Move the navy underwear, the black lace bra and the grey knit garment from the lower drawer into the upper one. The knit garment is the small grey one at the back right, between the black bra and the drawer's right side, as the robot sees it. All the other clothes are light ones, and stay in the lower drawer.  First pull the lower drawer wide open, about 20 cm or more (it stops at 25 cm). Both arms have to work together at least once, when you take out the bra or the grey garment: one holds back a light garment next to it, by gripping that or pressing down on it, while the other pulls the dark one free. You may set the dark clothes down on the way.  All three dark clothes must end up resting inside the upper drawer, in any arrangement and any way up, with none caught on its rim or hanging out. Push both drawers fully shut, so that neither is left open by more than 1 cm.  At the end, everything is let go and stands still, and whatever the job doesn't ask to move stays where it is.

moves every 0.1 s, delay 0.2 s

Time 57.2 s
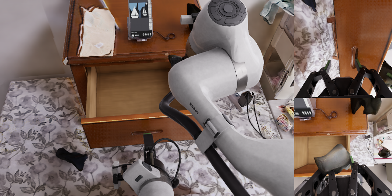C554 R528658388496591540600500510052e574623253 L494702351490556583493417555090e437687199

R452513512 L437488476472503497500e459467502
R453513513 L438489478472503497500
R460517513 L438492486474507497500
R467522513 L436493495478509498500
R480534512 L433495504481512498500
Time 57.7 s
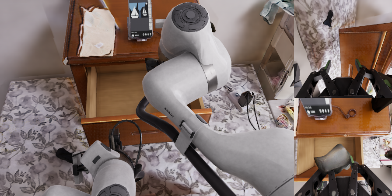C554 R511663390495592540599501510052e572621259 L471696344493577563491437577090e426680199

R491545510 L430496510483514499500e503463512
R500554509 L430500515483515499500
R505560506 L432503519483515499500
R507560504502501498490 L436513526483514499500
R508559502502501498490 L440521531483514498500
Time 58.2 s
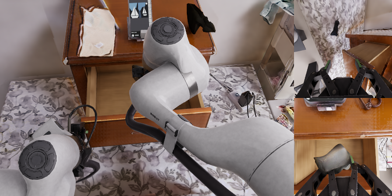C554 R504678394494592539599502511052e570620266 L446695346504588547504453588090e423670203

R508547501502501497490 L446530537483514498500
R509537500502501497490 L449536544483515498500
R508527501502501497490 L451542548483515498500
R508522501503501498490 L450545551483515498500
R507515501503501498490 L451549550482514499494
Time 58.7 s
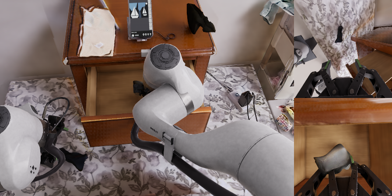C554 R505695394494592538599502510052e570619268 L428707354512595528521470593090e423648217

R507510501502501498490 L451552549483514499494e488424622
R507506501502501497490 L457558544486511500495
R507504502502500497490 L463564540491507500500
R507503502502500497514 L471571531494503500500
R507503502502500498512 L478574524497501500500
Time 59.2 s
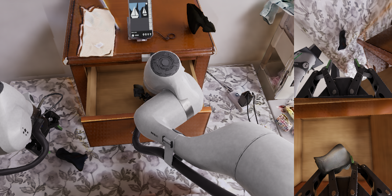C554 R505698394494592539599502510052e569619268 L414729367516598508536487592083e420624249

R506503501501501498512 L483576519
R505502500501501499506 L486579515
R504486497 L489559511
R503470494 L489537508
R503455492 L490517508
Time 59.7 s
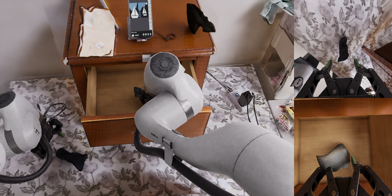C554 R506699395496591540600501510064e569620267 L411752371516599506537489592083e418618270

R503445490 L491505508
R503434488 L492501509
R502427487497499500500 L492500508
R506424488496498500500 L493501507
R510423490496496501500 L495502504
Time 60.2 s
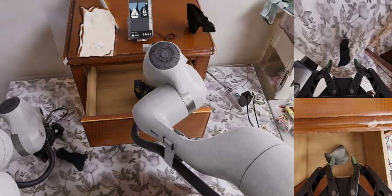C554 R507681394498590544600499507064e570621263 L410755372516599506537489592083e418618278

R523428497497494501500 L498503503
R534434502498493502500 L500503501
R543439505499492502500 L500502501
R547442506499491503500
R547444507499491503500
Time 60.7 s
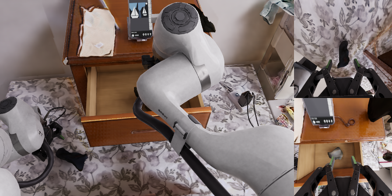C554 R517654395498588547600498509064e572621260 L408756373516599506536488592083e418618280

R545445508499491503500
R538450517499490502500
R531455526500490502500
R520464543499490503490
R512472558499490503490
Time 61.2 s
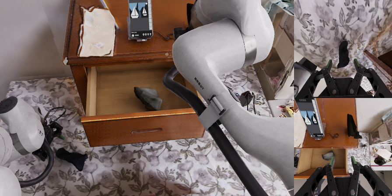C554 R536634401495585552599498514064e574620262 L408756374516599506536488593083e418618280

R506478571499490503484
R502480580499489503493
R498486562499491503494
R495490541499493502500
R493494521498494502500
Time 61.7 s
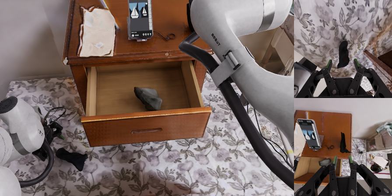C554 R542625424490583554598498520047e575618277 L408756374516599506536488593083e418618280

R493494508499494501500
R494495502498495501500
R494497500498495501500
R494500500497496501500
R496502500497497501500
